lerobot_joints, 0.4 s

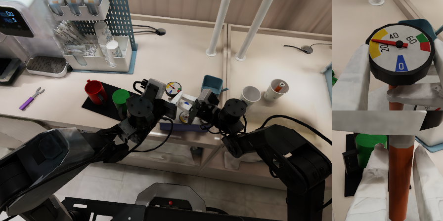R joints 32 129 -53 -78 32 -5, 403 36 209, 42 91 -2, 91 -42 2, 18. L joints -41 107 -48 -49 14 -6, 397 44 252, 87 -44 -24, -44 -90 8, 50. Camera 69 30 762, 45 4 -89, 10 -100 0
{"right_j1.pos": 32.3, "right_j2.pos": 129.3, "right_j3.pos": -52.5, "right_j4.pos": -77.6, "right_j5.pos": 32.3, "right_j6.pos": -4.7, "right_grip.pos": 18, "left_j1.pos": -40.9, "left_j2.pos": 107.1, "left_j3.pos": -48.3, "left_j4.pos": -49.3, "left_j5.pos": 14.0, "left_j6.pos": -6.2, "left_grip.pos": 51}

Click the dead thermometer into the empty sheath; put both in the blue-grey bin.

{"right_j1.pos": 32.3, "right_j2.pos": 129.8, "right_j3.pos": -52.5, "right_j4.pos": -77.8, "right_j5.pos": 32.5, "right_j6.pos": -5.0, "right_grip.pos": 0, "left_j1.pos": -40.9, "left_j2.pos": 107.3, "left_j3.pos": -48.5, "left_j4.pos": -49.5, "left_j5.pos": 13.9, "left_j6.pos": -6.1, "left_grip.pos": 8}
